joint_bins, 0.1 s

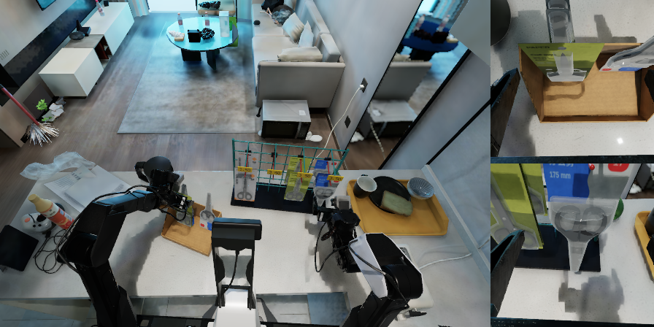R joints 7 89 -20 -68 -10 1, 407 -313 274, 94 -5 -33, -5 -100 0, 100. L joints -12 95 -63 8 0 8, 419 249 219, 53 -17 -83, -31 -95 0, 100. Camera -43 -19 1051, 62 2 -79, 6 -100 1

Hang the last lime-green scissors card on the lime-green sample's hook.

128 128 128 128 128 128 254 130 130 124 132 127 129 255
